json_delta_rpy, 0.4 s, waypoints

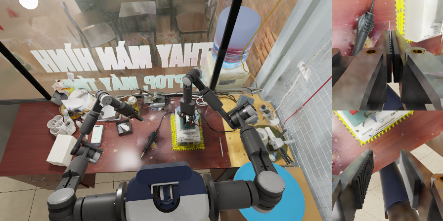R 463 -166 310, -23 -3 -97, -54 -83 16, 29. L 551 132 264, -5 -54 -84, -8 -84 54, 1. Camera -91 -10 1426, 51 -2 -86, -9 -100 -3

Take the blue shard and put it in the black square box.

{"right": {"position": {"x": 5.5, "y": 4.2, "z": -2.9}, "rotation": {"roll": -16.2, "pitch": -1.2, "yaw": 24.0}, "grip": 0.38}, "left": {"position": {"x": 45.9, "y": 104.6, "z": -62.6}, "rotation": {"roll": 6.2, "pitch": -0.1, "yaw": -2.8}, "grip": 0.00}}
